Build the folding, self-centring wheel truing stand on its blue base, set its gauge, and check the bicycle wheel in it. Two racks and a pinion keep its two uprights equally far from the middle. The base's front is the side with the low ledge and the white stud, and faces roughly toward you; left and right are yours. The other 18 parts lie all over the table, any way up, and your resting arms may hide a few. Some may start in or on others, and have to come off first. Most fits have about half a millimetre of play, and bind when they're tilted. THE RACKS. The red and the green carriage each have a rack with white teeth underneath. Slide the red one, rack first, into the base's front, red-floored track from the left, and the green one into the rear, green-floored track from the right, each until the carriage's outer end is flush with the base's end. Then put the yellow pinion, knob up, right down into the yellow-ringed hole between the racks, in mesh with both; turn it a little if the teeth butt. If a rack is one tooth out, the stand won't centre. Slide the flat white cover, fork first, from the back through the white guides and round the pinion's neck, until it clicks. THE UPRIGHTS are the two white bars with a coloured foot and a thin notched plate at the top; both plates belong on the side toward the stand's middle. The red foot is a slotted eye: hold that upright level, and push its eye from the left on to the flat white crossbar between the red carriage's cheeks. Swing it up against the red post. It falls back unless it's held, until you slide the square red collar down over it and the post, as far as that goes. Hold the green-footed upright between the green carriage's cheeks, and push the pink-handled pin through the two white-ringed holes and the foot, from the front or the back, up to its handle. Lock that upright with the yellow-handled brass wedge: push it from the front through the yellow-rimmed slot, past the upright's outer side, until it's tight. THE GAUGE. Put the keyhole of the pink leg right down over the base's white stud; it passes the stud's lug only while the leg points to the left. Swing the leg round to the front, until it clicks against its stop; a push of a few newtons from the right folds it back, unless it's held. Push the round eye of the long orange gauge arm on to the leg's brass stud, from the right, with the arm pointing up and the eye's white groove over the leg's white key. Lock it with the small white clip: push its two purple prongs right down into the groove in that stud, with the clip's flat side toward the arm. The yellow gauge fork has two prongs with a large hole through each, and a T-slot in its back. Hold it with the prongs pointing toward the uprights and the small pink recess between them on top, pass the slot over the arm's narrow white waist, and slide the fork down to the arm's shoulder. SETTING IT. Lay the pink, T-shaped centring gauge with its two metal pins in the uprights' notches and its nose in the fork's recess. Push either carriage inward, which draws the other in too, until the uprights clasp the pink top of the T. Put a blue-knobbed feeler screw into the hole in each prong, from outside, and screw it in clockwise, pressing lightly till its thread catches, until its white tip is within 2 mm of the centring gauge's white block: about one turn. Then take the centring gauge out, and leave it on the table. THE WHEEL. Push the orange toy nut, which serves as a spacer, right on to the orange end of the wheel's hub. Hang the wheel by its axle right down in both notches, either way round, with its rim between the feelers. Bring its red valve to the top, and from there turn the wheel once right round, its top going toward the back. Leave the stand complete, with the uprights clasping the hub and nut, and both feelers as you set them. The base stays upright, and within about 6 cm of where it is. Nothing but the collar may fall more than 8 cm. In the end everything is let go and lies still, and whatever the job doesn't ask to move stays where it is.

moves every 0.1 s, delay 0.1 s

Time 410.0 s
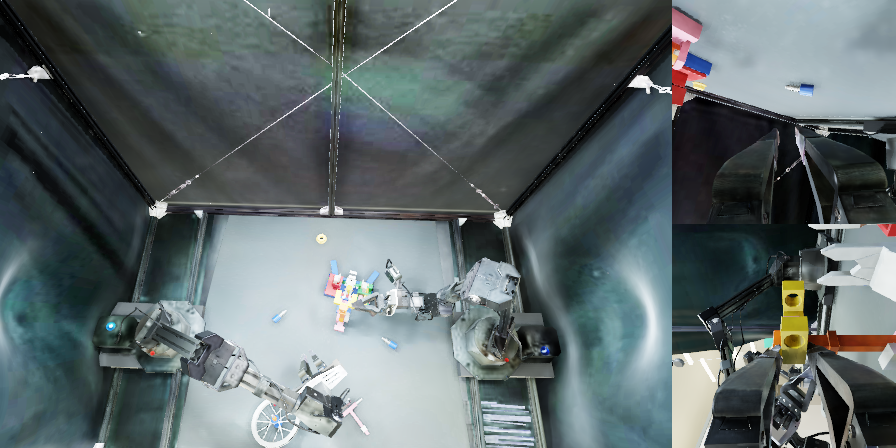C564 R521781320400496500496600500017 L491794290472562574418525448013

R499501496
hold
hold
hold
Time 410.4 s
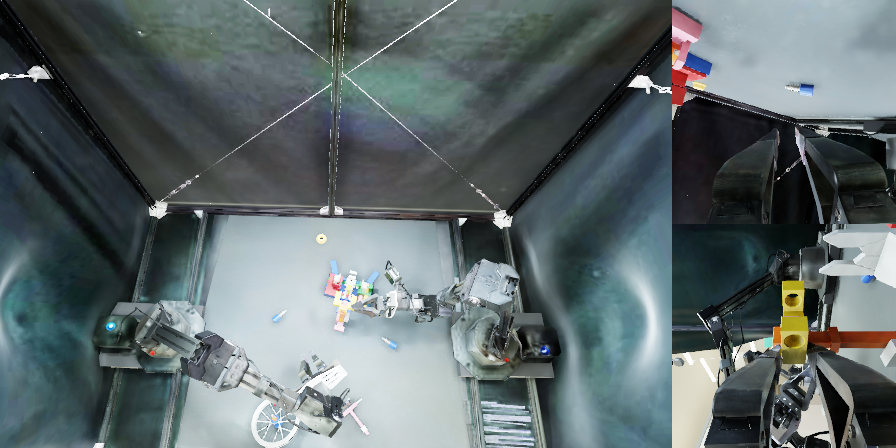C564 R521781319400496500496600500017 L491794290472562574418525448013

hold
R500502499500500499490
R501504499
R502508498
R502510498
R502511499
R501511500
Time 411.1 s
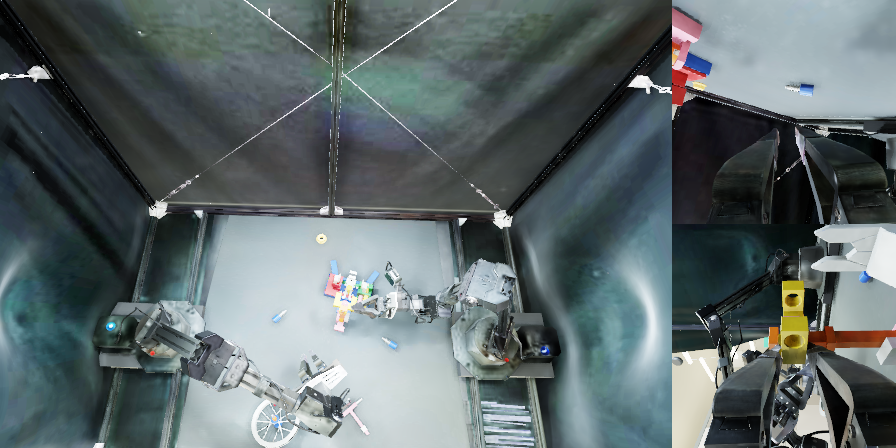C564 R521783318400496499496600501017 L491794290472562574418525448013

R501512500
R501512500
R500510500
R500508500
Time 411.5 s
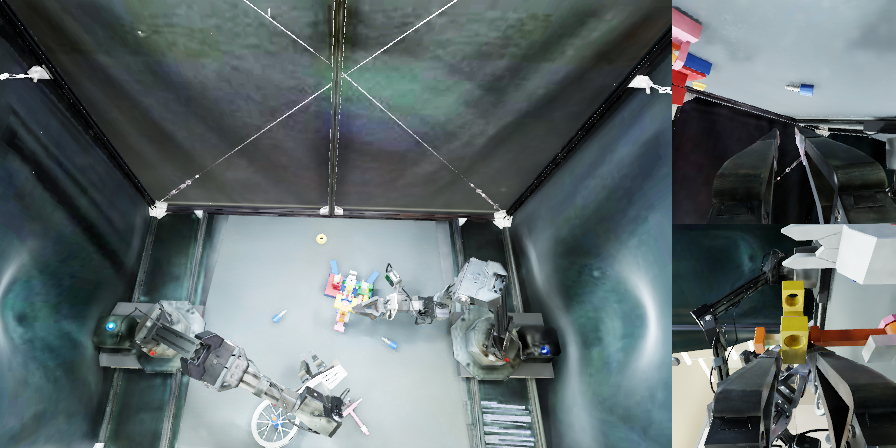C564 R522786318400496500496600501017 L491794290472562574418525448013

R500505500
R499504500
R499505500
R499504500
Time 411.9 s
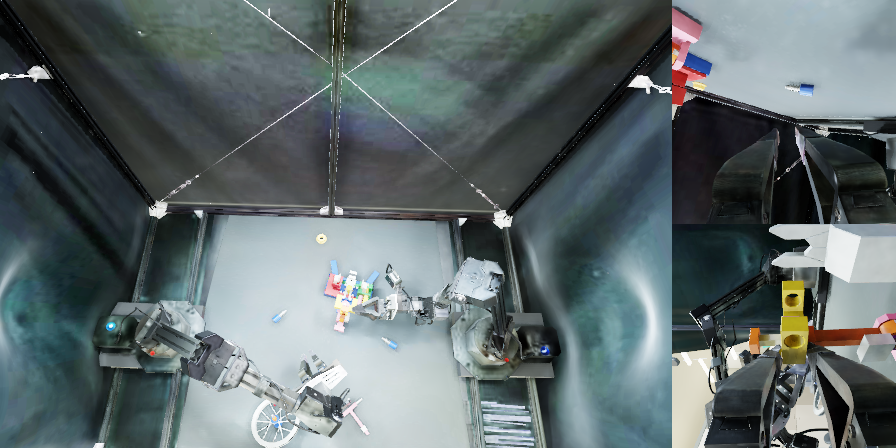C564 R522786318400496500496600500017 L491794290472562574418525448013

R499503500
R499504500
R499502501
R500502500
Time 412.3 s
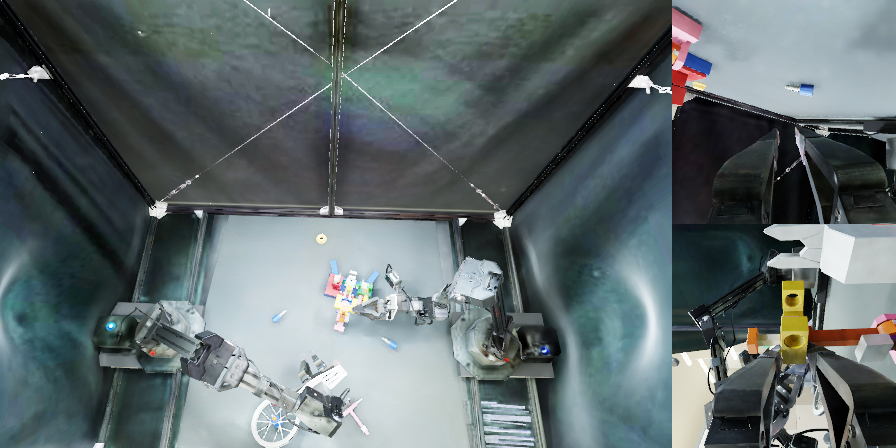C564 R522787318400496500496600500017 L491794290472562574418525448013

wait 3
R500501500500501499521
R500501499500501500521
R500500500500501500518
R501498500
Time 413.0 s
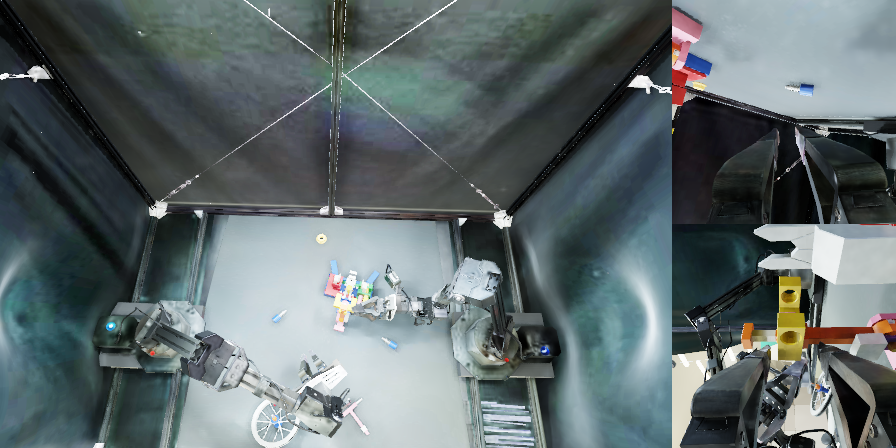C564 R521788318400497500497600500036 L491794290472562574418525448013

R501498500
R500497500
R500498500
R506498500 L499492498496501499500
